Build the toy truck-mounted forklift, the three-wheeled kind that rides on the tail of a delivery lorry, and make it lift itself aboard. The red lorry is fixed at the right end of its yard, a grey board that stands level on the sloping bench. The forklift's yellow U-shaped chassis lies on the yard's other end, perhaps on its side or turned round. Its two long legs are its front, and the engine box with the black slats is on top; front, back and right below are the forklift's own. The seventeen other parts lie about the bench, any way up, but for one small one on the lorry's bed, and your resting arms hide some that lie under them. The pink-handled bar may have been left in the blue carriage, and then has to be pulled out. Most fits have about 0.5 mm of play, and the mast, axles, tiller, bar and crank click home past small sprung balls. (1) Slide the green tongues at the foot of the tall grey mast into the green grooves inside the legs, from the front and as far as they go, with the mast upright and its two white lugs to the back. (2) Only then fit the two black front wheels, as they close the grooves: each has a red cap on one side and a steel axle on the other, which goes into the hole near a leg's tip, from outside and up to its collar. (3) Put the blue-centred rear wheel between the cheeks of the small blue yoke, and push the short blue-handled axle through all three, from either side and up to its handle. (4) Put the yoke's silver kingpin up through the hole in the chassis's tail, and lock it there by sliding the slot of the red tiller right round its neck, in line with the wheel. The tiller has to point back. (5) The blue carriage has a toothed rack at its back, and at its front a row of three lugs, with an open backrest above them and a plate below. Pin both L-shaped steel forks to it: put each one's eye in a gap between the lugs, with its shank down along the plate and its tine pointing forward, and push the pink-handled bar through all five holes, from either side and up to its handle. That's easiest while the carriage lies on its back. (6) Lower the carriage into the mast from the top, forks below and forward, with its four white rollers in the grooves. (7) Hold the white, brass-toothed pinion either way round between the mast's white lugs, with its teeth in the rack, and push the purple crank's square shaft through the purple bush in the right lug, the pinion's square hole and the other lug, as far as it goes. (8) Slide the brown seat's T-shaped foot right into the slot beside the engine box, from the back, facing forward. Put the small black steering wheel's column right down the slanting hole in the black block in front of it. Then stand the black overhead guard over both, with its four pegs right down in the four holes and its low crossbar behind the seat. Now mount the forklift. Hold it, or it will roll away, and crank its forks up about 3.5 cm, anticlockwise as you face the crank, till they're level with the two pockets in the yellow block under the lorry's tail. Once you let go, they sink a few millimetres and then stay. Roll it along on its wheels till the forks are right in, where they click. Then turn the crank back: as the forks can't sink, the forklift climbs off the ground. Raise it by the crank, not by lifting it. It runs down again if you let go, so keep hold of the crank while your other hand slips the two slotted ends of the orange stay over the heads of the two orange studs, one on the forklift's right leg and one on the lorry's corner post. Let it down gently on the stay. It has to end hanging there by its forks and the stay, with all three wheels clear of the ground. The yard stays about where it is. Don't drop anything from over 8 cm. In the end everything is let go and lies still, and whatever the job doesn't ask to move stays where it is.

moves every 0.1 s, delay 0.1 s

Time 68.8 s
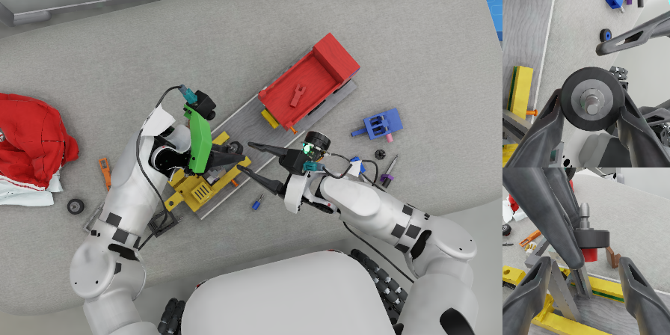C583 R500718281411519541543516589040e574702241 L497720281577564506559434454029e453689235

R497500501
R497500502
R497501502
R497501501
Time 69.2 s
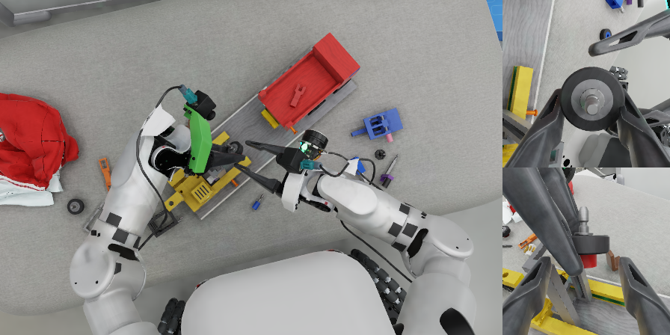C583 R499718282410518541543516589040e573703241 L497720281577564506559434454029e453689235

R497501501
R497501501
R497501501
R497501501
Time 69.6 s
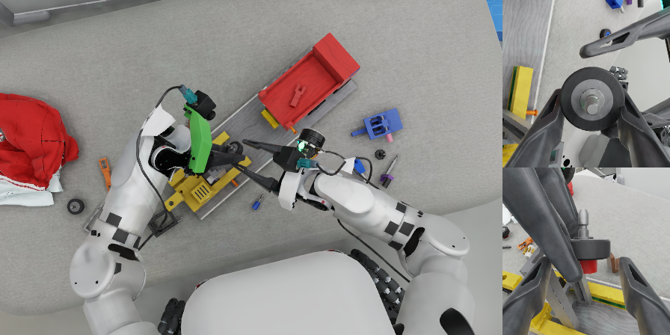C583 R498718282410519541543516589040e572703242 L497720281577564506559434454029e453689235

R497501501
R498500501
R498500501
R497501501
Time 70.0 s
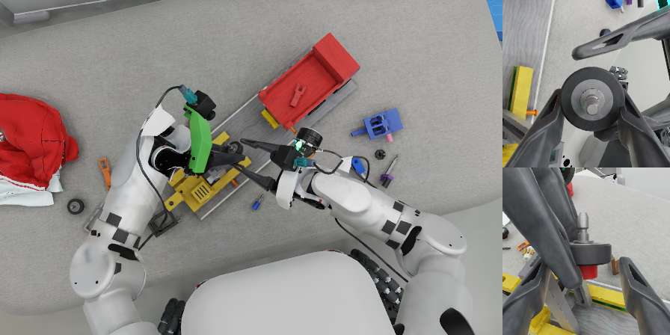C583 R497719283410519541543516589040e571703242 L497720281577564506559434454029e453689235

R497501501
hold
R498500501
R497500501
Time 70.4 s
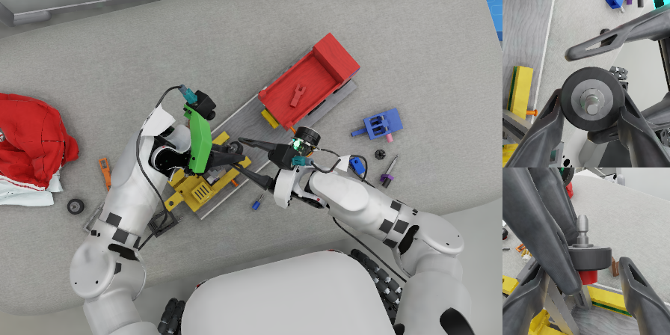C583 R496719283411519541543516589040e570703243 L497720281577564506559434454029e453689235

R498500500
hold
hold
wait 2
R499501500500500501460
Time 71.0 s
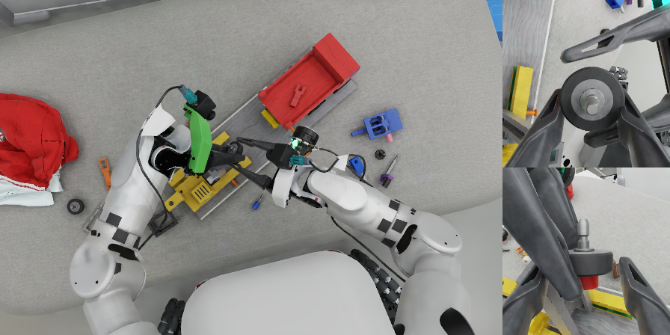C583 R496719283410518540543516589040e569703243 L497720281577564506559434454029e453689235

R499501500500500501460
R501501501500501500471
R501500501500501500472
R501500501500501500472
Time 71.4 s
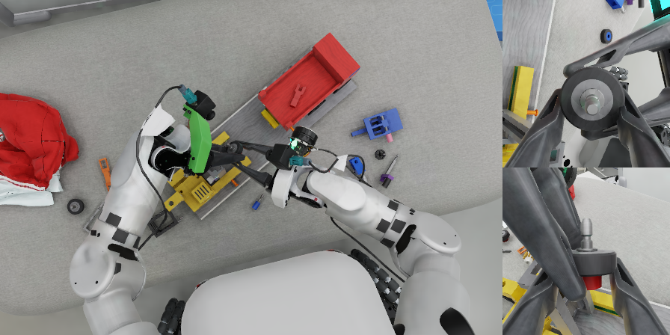C583 R495719283410518540543516589029e569703243 L497720281577564506559434454029e453689235

hold
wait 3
L501500500500500500514
L501500500500500500513
L501500500500500500511
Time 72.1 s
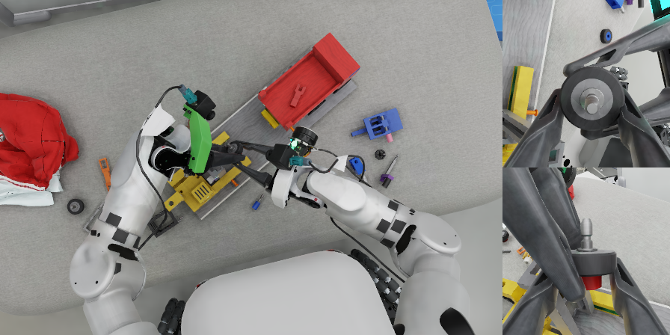C583 R495719283410518541544516589029e569703243 L497720281577564506559434454035e453689235

hold
hold
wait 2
L497497500
L495494500
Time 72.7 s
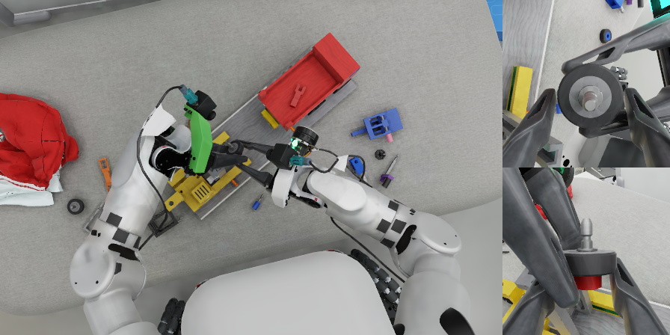C583 R496719283411518541544516588029e569703243 L497720281577564506559434454041e452689235

L490489500
L487485500
L490490501
L496496501
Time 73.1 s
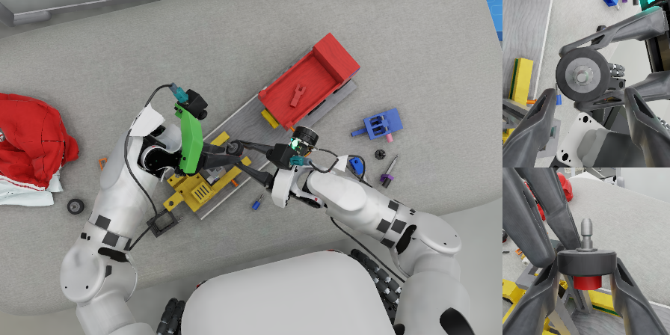C583 R496719283411518541544516588029e569703243 L494716281577564506559433454041e450687234

hold
hold
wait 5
L499501499500501501500e500500500
L497503496502502504500e497501497
